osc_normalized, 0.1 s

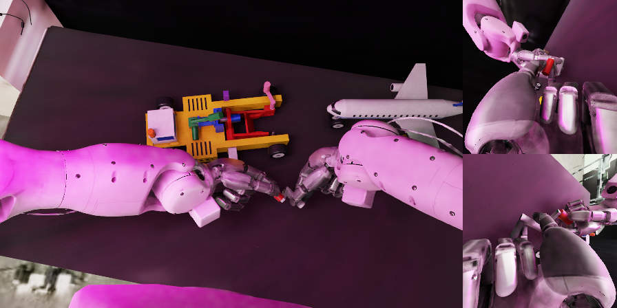R 376 -116 54, -68 38 -63, -55 31 77, 27, tips -48 -78 198, -45 -113 198, -26 -78 97, -6 -81 91, 13 -87 80. L 373 -68 106, -25 -97 -4, 28 -3 -96, 11, tips -46 88 189, -47 109 190, -28 80 95, -8 83 91, 11 89 80. Camera 220 2 802, 30 5 -95, 16 -99 0

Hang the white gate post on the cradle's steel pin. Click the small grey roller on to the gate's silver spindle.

[0.000, 0.000, 0.000, 0.000, 0.000, 0.000, 0.33, 0.000, 0.000, 0.000, 0.000, 0.000, 0.000, 0.000, 0.000, 0.000, 0.000, 0.000, 0.000, 0.000, 0.000, 0.000, -0.002, 0.000, 0.001, 0.000, 0.000, 0.000, 1.00, 0.000, 0.000, 0.000, 0.000, 0.000, 0.000, 0.000, 0.000, 0.000, 0.000, 0.000, 0.000, 0.000, 0.000, 0.000]
